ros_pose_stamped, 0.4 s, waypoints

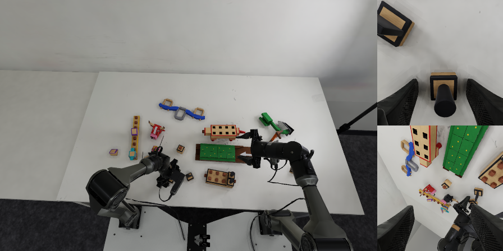R 246 -153 235, 36 60 -72, -84 -12 -53, 72. L 166 138 15, -6 -11 -99, -88 48 0, 61. Camera -81 34 996, 48 3 -88, 4 -100 -1
right_pose: {position: {x: 0.2464, y: -0.1529, z: 0.2350}, orientation: {x: -0.748, y: 0.547, z: 0.032, w: 0.375}}
right_gripper: {position: 0.0723}
left_pose: {position: {x: 0.1665, y: 0.1378, z: 0.0147}, orientation: {x: 0.510, y: -0.858, z: 0.033, w: 0.053}}
left_gripper: {position: 0.0608}

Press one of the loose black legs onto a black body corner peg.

right_pose: {position: {x: 0.2461, y: -0.1523, z: 0.2348}, orientation: {x: -0.748, y: 0.548, z: 0.033, w: 0.373}}
right_gripper: {position: 0.0714}
left_pose: {position: {x: 0.1665, y: 0.1378, z: 0.0147}, orientation: {x: 0.510, y: -0.858, z: 0.031, w: 0.057}}
left_gripper: {position: 0.0000}
